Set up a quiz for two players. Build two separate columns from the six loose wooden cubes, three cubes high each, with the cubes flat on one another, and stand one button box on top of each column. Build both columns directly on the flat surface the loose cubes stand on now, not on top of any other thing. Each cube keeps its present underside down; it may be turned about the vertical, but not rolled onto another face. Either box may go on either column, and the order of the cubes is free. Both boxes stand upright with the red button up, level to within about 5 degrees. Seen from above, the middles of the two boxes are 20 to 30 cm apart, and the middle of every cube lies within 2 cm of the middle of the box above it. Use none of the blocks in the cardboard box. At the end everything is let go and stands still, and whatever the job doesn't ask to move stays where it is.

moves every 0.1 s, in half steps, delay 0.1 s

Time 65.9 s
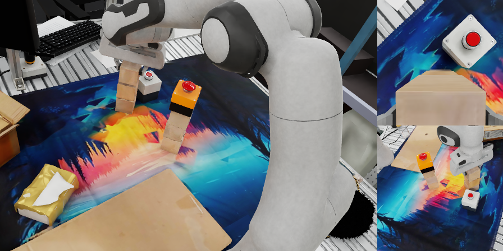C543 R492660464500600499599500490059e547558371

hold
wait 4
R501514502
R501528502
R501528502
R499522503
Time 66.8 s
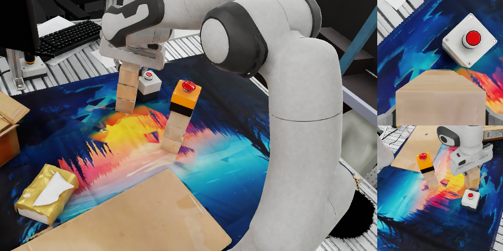C543 R493661463500600499599500490059e547558371

R496510505502500499521
R496504505502500499521
R496462505502500499516
R498420504
R502380508
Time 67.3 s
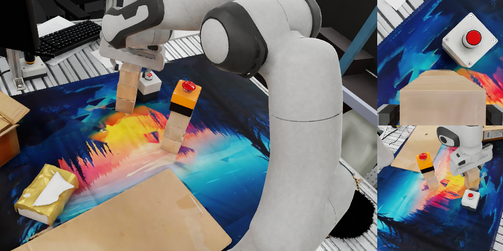C543 R492660464499600500599501489078e548557370

R508354509
R529396532
R546448552
R551498561496498493500
R553544566496496493494
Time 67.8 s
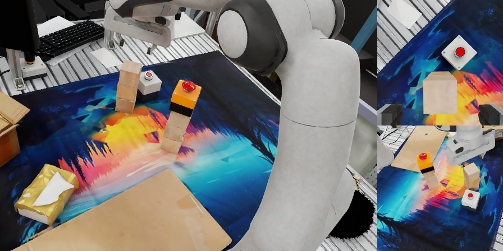C543 R495640467497600502599503487076e552552367

R548568569496496493494
R542576570497494495489
R534584573498494497500
R529586571499494498492
R523584565
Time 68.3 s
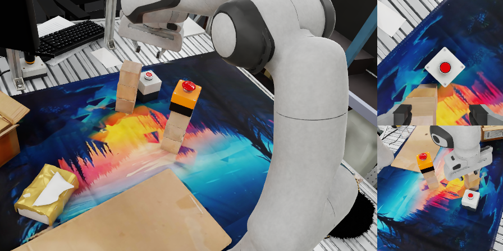C543 R505650476500600500599500486058e552557373

R513564552
R506558540
R499552531
R496550525499494503500
R496546521498494504500
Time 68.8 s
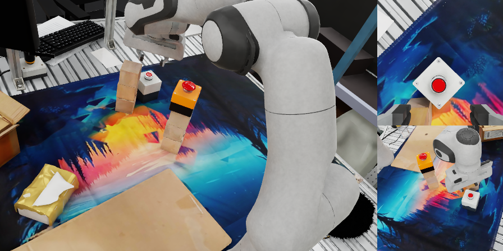C543 R508660482501600501599499486059e550563379

R497544520498494504500
R497538520498494504500
R497534520498494504500
R496534521498494504500
R496534521498494504500
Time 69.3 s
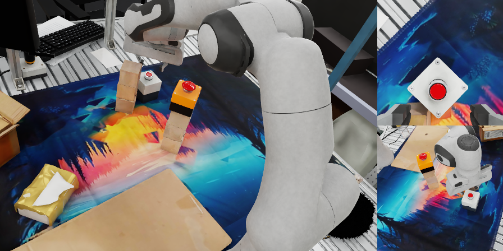C543 R509666482501600500599499486059e549566381

R495532519498494504500
R495528519498494504500
R494522517498494504500
R494516517498494504500
R494514517498494504500
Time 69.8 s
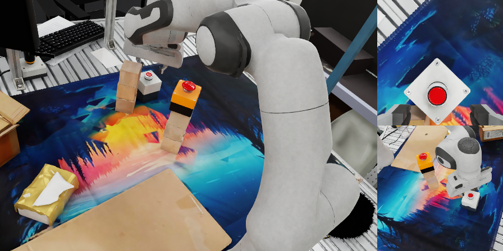C543 R509668483502600500599498486059e549567381

R495514516498494504500
R495516516498494504500
R495516516498494504500
R495516516498494504500
R494516515498494504500
R494516515498494504500
R496514514
R498512513
R497510511
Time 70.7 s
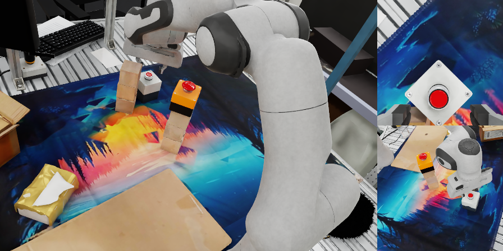C543 R509669483501600500599499487059e549568382

R498508508
R498506505
R498504501
hold
hold
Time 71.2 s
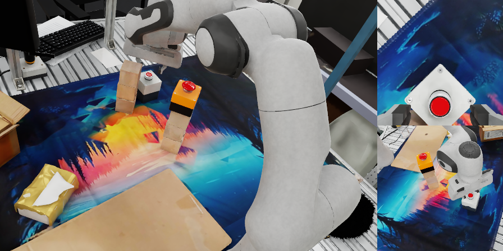C543 R508670485500600500599500488059e549569384

R498498497
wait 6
R502514496
R503530494
R502538496
R502542496
R501534502
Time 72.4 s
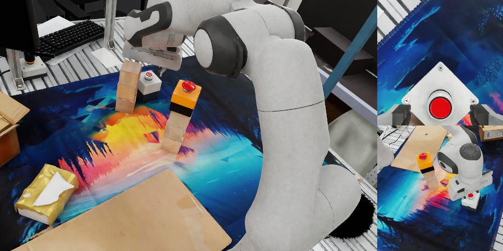C543 R508674484501600498599499488059e549571384

R500526504
R499514507505500502494
R499506507505500502494
R499502507505500502491
R498502505504500502494
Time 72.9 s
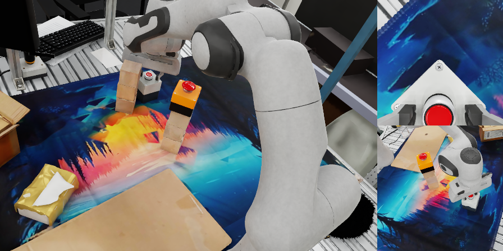C543 R509677484501600498599499488048e548572385

R498502505504500502489
R498502505
R498502505503500501489
R498502505504500500495
R500502504504500500489
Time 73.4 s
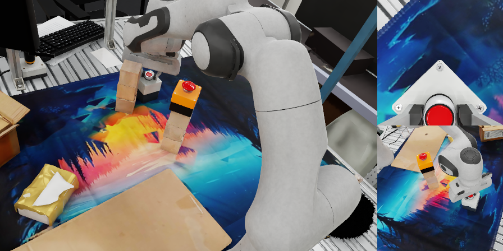C543 R508677484501600498599499488031e548572385

R500502504503500501489
R500502504503500501494
R500502504503500501494
R500502504503500501494
R500458504504500500504
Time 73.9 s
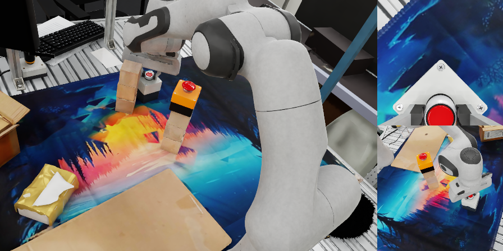C543 R508677484501600498599499488030e548572385

R500412504
R500368504
R505336497
R511328491498488497500
R515334487500474496500
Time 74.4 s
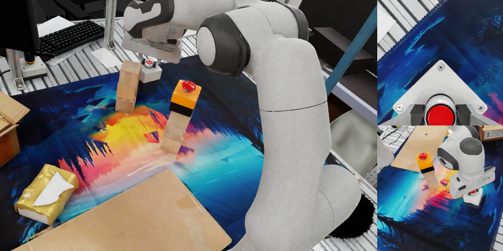C543 R506663486498600500599502489030e550568383

R517350486499460494500
R518362487500454491500
R515370487500450491500
R513370486500450491500
R499378470502448492500
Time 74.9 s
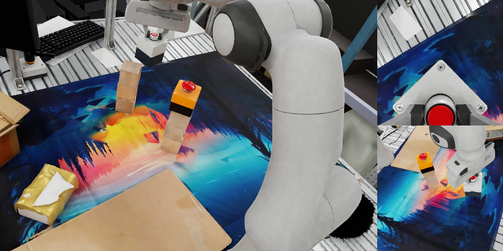C543 R506634485496600499598504518030e555559377

R489382456502448492500
R474414437501452490500
R465440421501454490500
R469466425501464490500
R471494420501464490500
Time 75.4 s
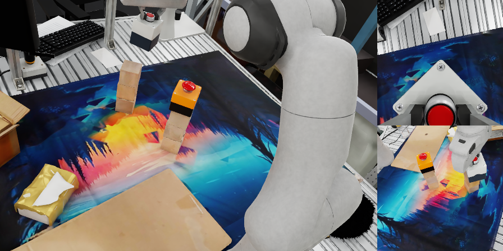C543 R500620479495600499589504544030e556554373

R477510419500466488500
R482516423503468489500
R492524440506476490500
R503528457507484492500
R513528470507490492500
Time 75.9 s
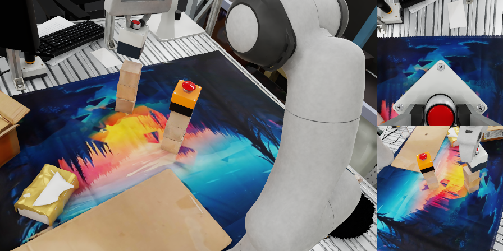C543 R491624468497600497579504562030e556552369

R518526479507494492500
R517518481507496492500
R515514482507496492500
R513510483505496493500
R512508484505496493500
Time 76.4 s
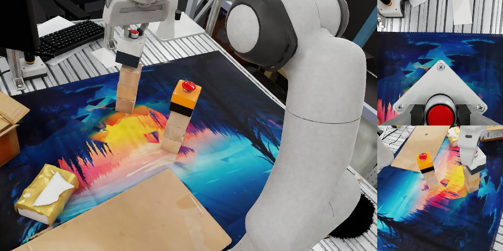C543 R491630466497600497577504563030e555552368

R512510484505498493500
R510508485508498493500
R511504487508498493500
R511500487507498492500
R512494489505498493500
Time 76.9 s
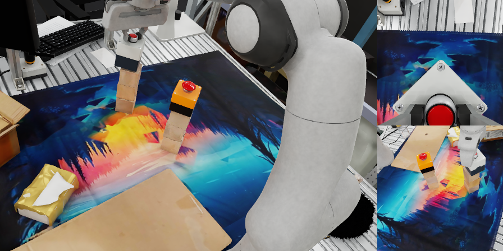C543 R491632466497600497577504564030e555552368

R512492489505498493500
R513492490505498493500
R513492490505498493500
R513492490505498493500
R513492490505498493500
R513492490505498493500
R510492490505500493500
R509492488504500495500
